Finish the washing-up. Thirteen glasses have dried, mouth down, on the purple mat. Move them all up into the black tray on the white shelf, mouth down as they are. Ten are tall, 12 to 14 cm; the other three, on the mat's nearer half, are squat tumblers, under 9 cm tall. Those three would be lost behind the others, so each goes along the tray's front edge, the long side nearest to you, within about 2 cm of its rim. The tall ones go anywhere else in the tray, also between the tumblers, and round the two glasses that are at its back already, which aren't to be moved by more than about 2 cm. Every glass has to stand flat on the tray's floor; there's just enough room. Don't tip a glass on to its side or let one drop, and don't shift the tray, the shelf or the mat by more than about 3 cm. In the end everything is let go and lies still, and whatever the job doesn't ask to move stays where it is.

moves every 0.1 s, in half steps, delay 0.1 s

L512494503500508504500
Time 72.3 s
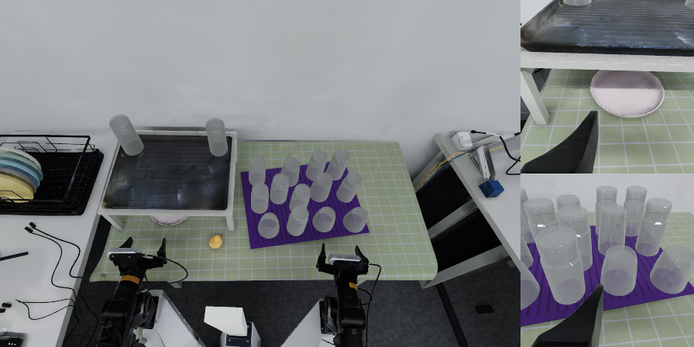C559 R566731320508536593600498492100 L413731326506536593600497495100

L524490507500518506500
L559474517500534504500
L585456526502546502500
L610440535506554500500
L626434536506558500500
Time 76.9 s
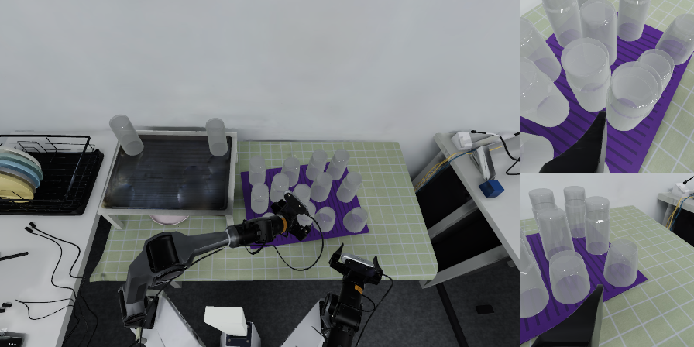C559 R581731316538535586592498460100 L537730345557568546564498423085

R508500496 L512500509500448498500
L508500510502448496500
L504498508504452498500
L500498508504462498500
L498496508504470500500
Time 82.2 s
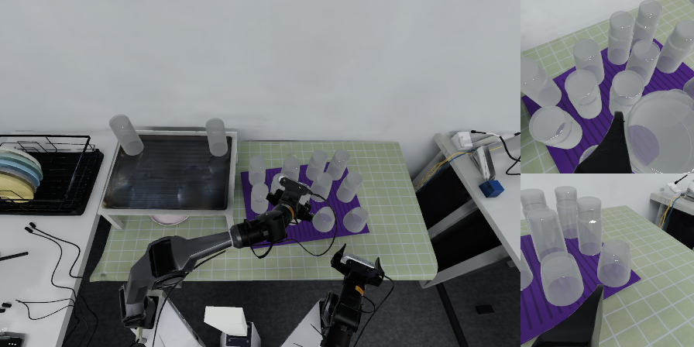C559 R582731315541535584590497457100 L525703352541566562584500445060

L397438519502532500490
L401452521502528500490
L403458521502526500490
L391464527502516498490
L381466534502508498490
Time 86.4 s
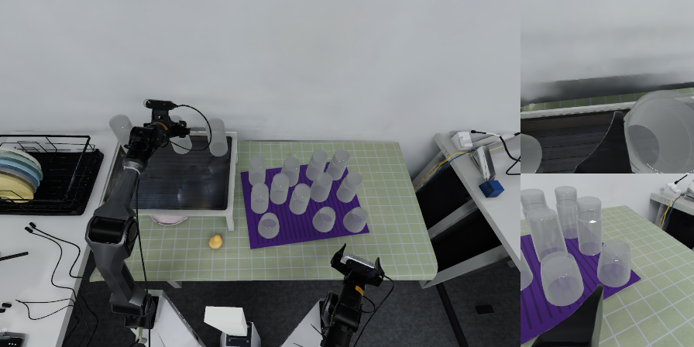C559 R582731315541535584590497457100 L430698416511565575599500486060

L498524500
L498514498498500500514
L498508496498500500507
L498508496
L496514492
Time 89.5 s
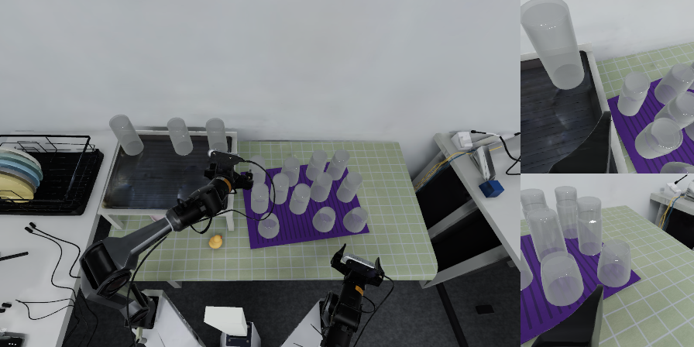C559 R582731315541535584590497457100 L485699371524560576596498471078

L565576479502454502500
L565596477504454502500
L561612475504456502500
L545606480504468502500
L531592485504482502500
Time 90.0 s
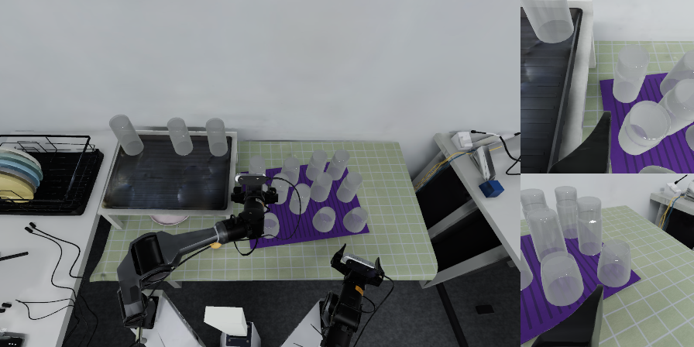C559 R582731315541535584590497457100 L499719366502560580600498498078

L518562493506492502500
L510540498506496502500
L504524498504500504500
L502516498502500506500
L504512496502502506500
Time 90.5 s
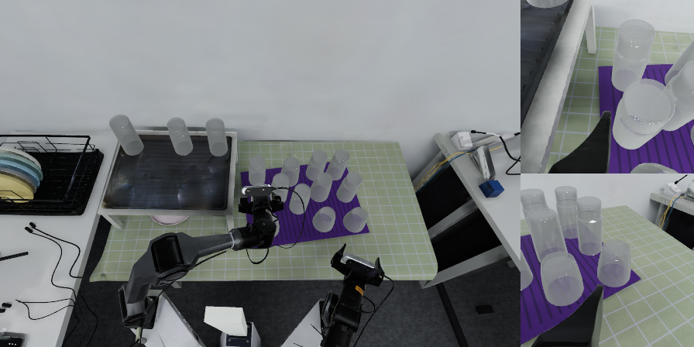C559 R582731315541535584590497457100 L502728365498559581600497504078

L504510498502502506500
L502510498502502506500
L502510498502502506500
L502508498
L500504498
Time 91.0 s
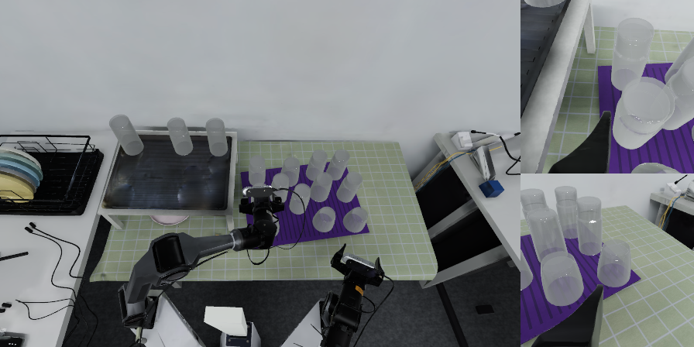C559 R582731315541535584590497457100 L503729364498559581600498503078

hold
L496500500
L496500500
L496500500
hold
hold
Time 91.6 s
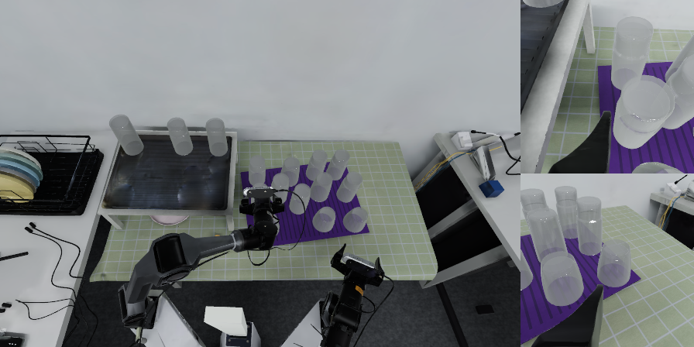C559 R582731315541535584590497457100 L503730364498558581600500503078

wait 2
L498508510
L499516518
L500534536
L500548550
L502548552
L506540548
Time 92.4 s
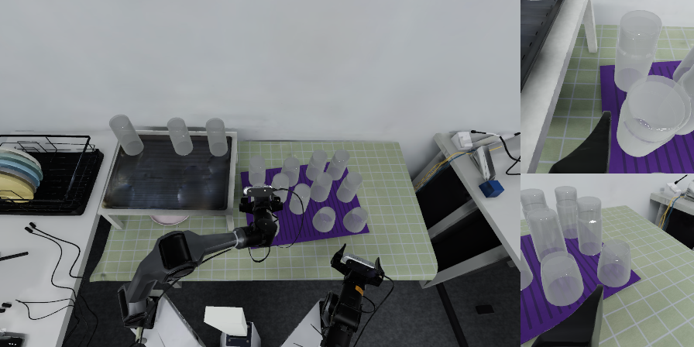C559 R582731315541535584590497457100 L502736369496558581600502504078

L508524538502502494500
L509514532502502494500
L511506524502502494500
L511502520502502494500
L511498514502502494460
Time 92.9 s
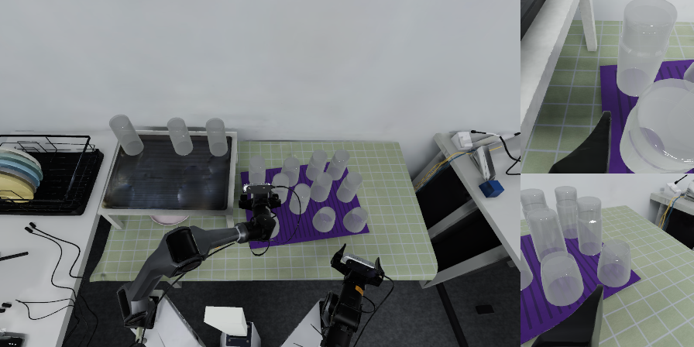C559 R582731315541535584590497457100 L501743374496558581600502504078

L509494512502502494460
L506494510500500494475
L504494510500500496479
L504494510500500496479
L504494510500500496479
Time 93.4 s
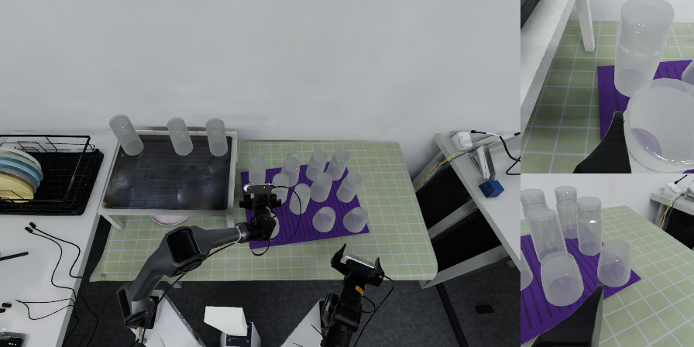C559 R582731315541535584590497457100 L502743375497558582600502503060

L504474506
L506454502
L504438500
L502422500
L498430502506500496490
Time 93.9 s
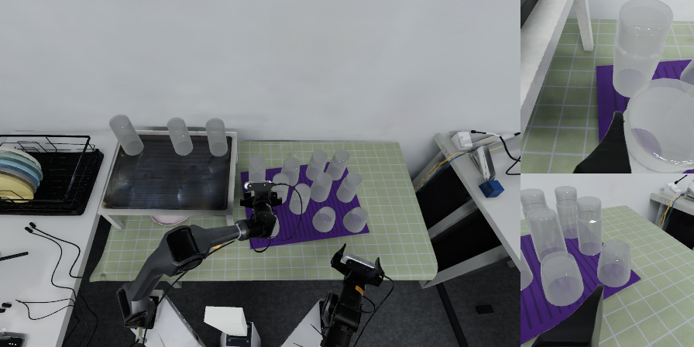C559 R582731315541535584590497457100 L502741376497560580600501503060

L496444502506498496490
L496460502506498498490
L496468502
L496468500
L498468500
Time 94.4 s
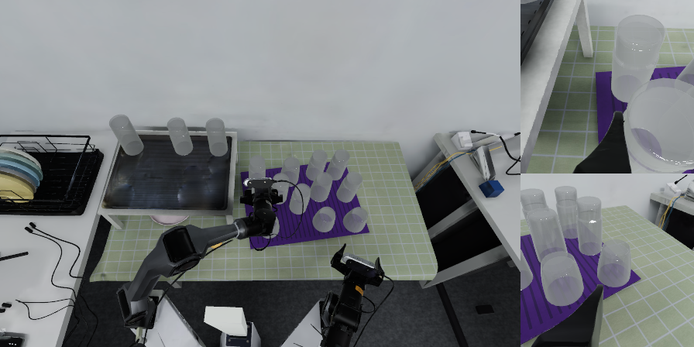C559 R582731315541535584590497457100 L502737376497560580600500503060

L496458500
L496450498
L490422494502504498490
L484398493500508500490
L483372489500522500490
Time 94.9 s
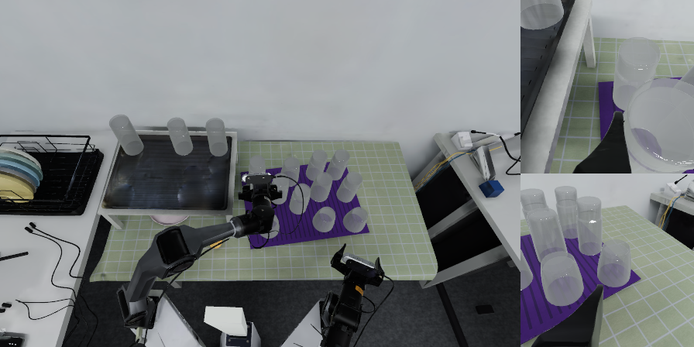C559 R582731315541535584590497457100 L501727376498558581600500503060

L485356489502536500490
L489364488502546500490
L496378492502552500490
L494400492502550500490
L490412492502548500490
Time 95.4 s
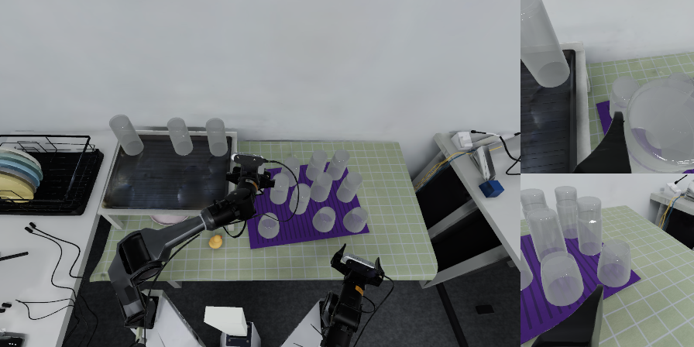C559 R582731315541535584590497457100 L496697374519559578597500476060

L476426495504542498490
L464432496504540498490
L450446498506534496490
L442458501504530498490
L432472505504524496490
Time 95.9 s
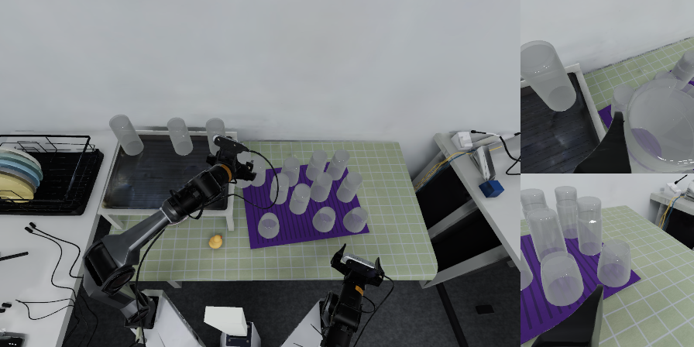C559 R582731315541535584590497457100 L486685373534560572590501456060

L422476508506520496490
L401482515508506494490
L383486521508494494490
L371492528508482492490
L365498532508476492490
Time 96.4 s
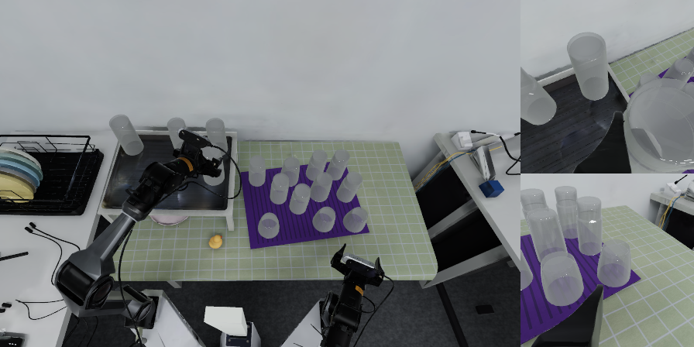C559 R582731315541535584590497457100 L462684375536562569588501453060

L366504538510474492490
L364508544510472494490
L364510554510472494490
L365512560512472493490
L371516576512474495490
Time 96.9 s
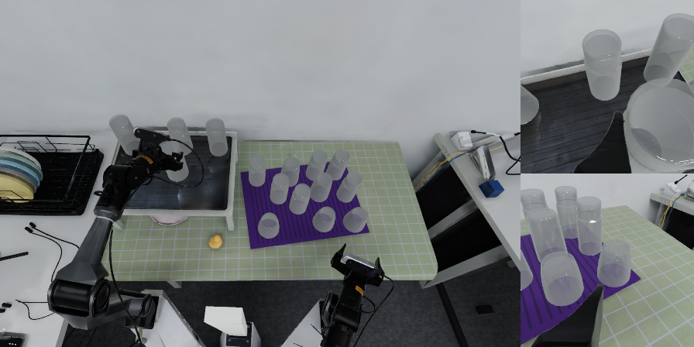C559 R582731315541535584590497457100 L431687381523562575596501471060

L374524592510474496490
L401526609508480496490
L424516622512484495490
L462500620514490495490
L489492613514496495490
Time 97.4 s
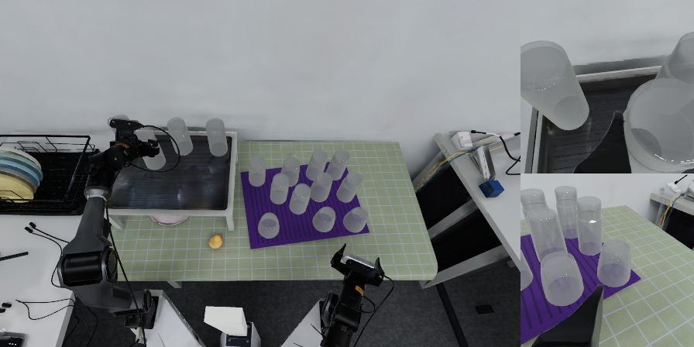C559 R582731315541535584590497457100 L410695398513562577599501483060

L502488586512498495490
L507486564512498495490
L506488540510496496490
L503488526508496496490
L501488518508496496490
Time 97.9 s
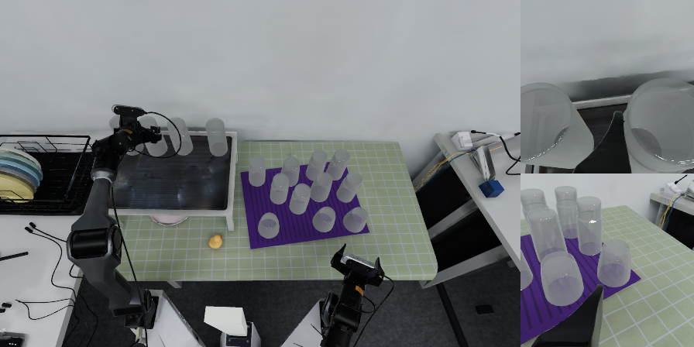C559 R582731315541535584590497457100 L410695410513561578598501482060

L501488516508496496490
L501490516508496496490
L501490516508496496490
L501490514508498496490
L501490512506498498490
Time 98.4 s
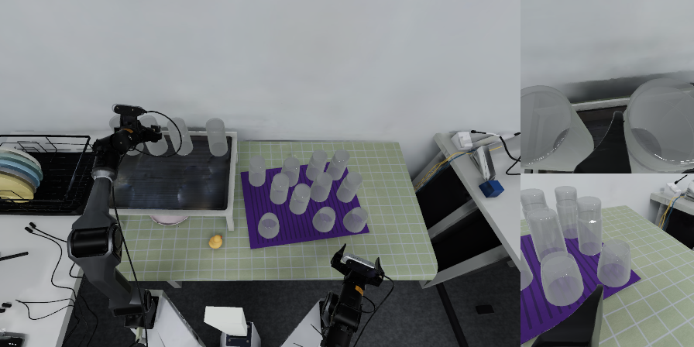C559 R582731315541535584590497457100 L410695411513560579599501483060

L500492506
L500494504
hold
hold
hold
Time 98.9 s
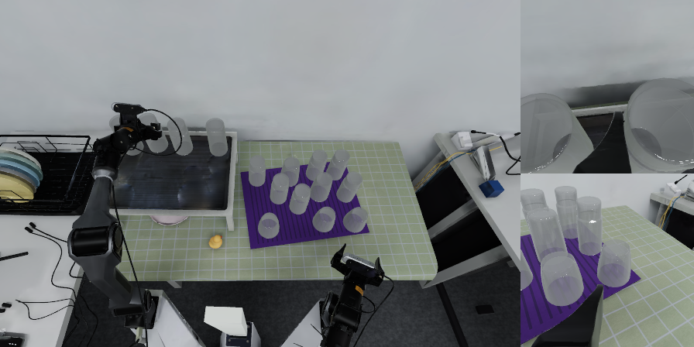C559 R582731315541535584590497457100 L410694413513558580599500484060

hold
L498508508
L497516518
L497532518500498500490
L499544514500496500490
L500544508
L500544502
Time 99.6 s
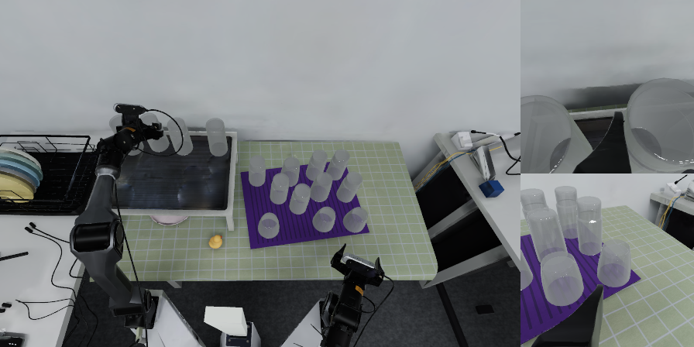C559 R582731315541535584590497457100 L409698416512557581599500486060

L500538498498498500490
L500528498
L500518498498498502514
L500512496498500502508
L500514496
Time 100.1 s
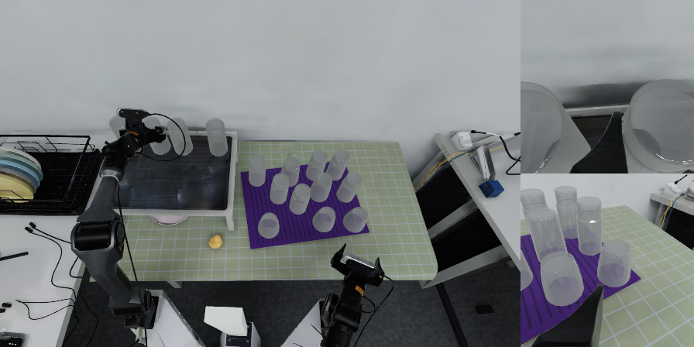C559 R582731315541535584590497457100 L409702417510556582599500488066

L500518492
L502522490492502500500
L502522490492502500500
L502522490492502500500
R499492512502498504500 L499516482492502500500
R499484524502496508500 L497508476492500500500
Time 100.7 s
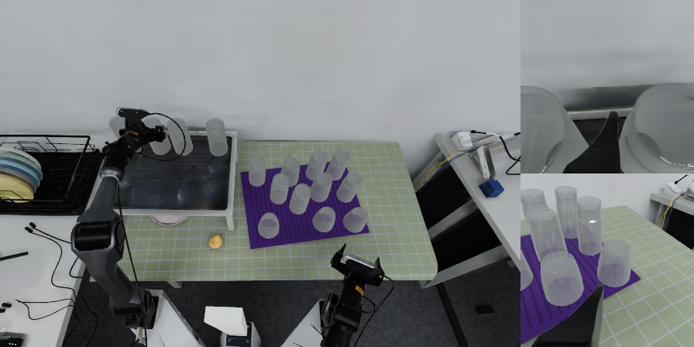C559 R582731315541535584590497457100 L409702416510556582599500488068

R502470552504492506500 L496486462
R505456574506488504500 L494466450
R510452592508486500500 L511452431
R513456602510486498500 L526444417498502498500
R513468614508486498500 L566456415498510498500
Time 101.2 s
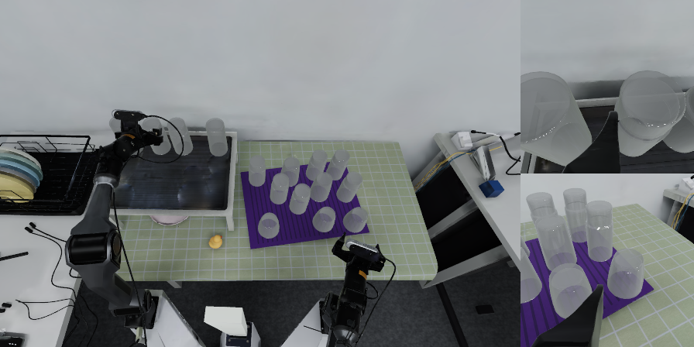C559 R583728327534539585593501462100 L410695407510557582599500487068

R514474621508486496500 L604472419496518500500
R518484635508488496488 L635496432496522498510
R521490645508490498488 L646514443496522498510
R521496649506492498490 L648528455498524498507
R521502647506492498495 L648532463500526500500
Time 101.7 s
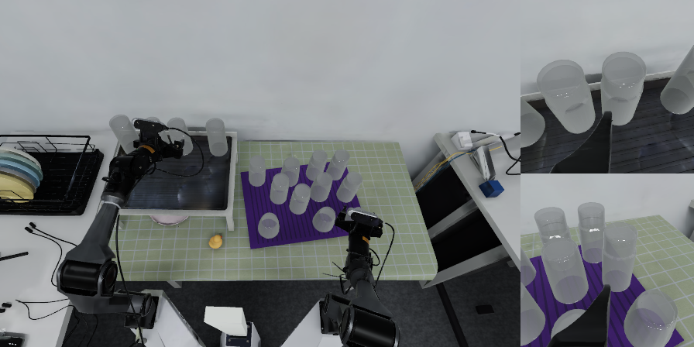C559 R586728353526540588596501472088 L434689392522557579596499474078

R518502627506494498500 L647534471502530500500
R515502607506496498500 L649538475504532498500
R510500576 L647550479504532498500
R506498552 L649562481502534498500
R505496528 L647572483500532500500
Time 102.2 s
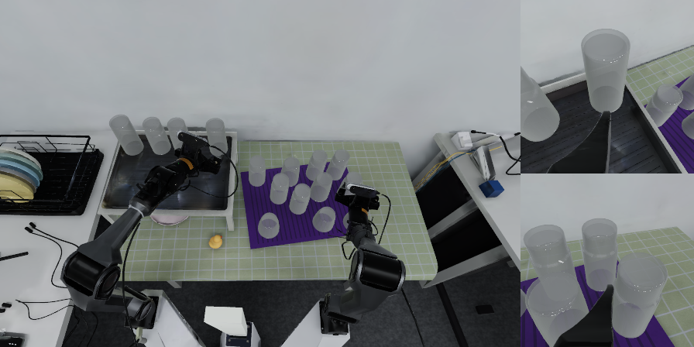C559 R589730375523539589597500475085 L466695385540555573588499452079

R503494516 L647574483502532500500
R502492510 L643582483502530500500
R502490510 L639586484502528500500
R502490510 L631590486502524500500
R502492508 L625592486504522498500
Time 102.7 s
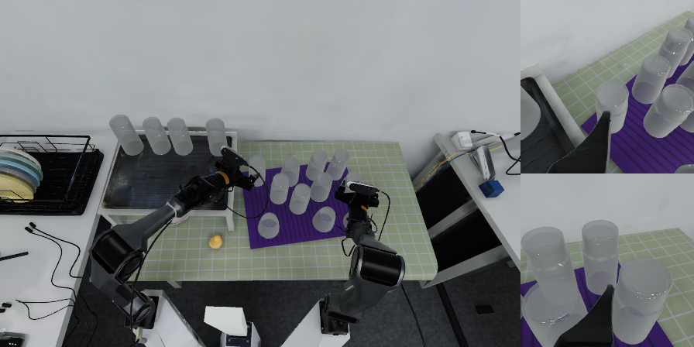C559 R589731377523538589597500475085 L498715379556555561574499433079

R502494506 L604582489504518496500
R502496504 L584572492504514496500
L556550497502508498500
L538532500502506498500
L522514503
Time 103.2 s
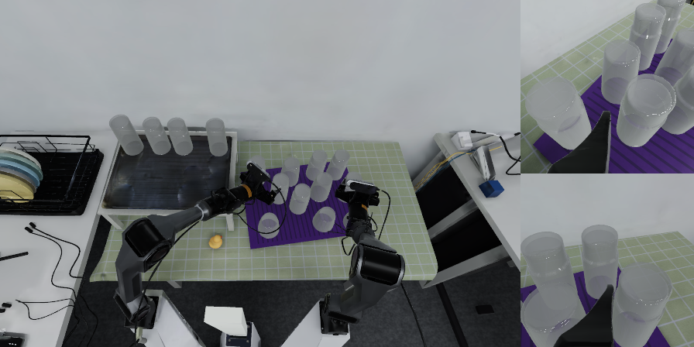C559 R590730378523537590597500475085 L512729377562555556568500426079

L514504503
L510502504
L508502504
L508502502
L508502502
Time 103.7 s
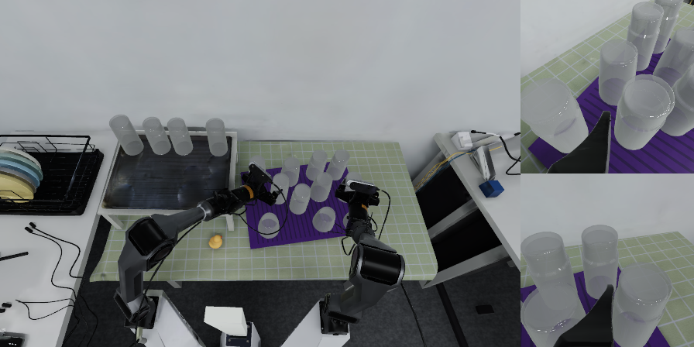C559 R590730378523537590597500475085 L514730377562554556567500426079

L506502502
L504502502
hold
hold
hold
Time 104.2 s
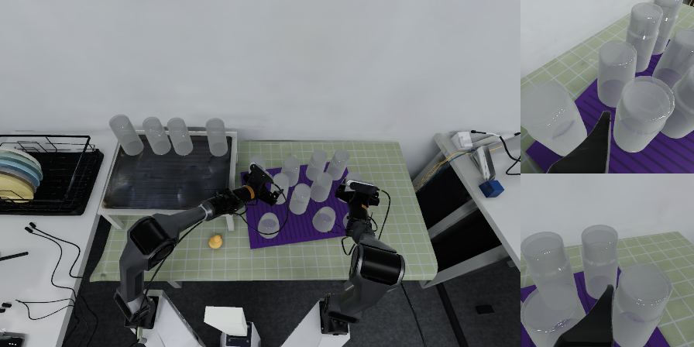C559 R590730378523537590597500475085 L515730377563554556567500426079

hold
R500508508 L506508506
R503516516 L513516511
R503532532 L527532521
R506542546500498500500 L535544528
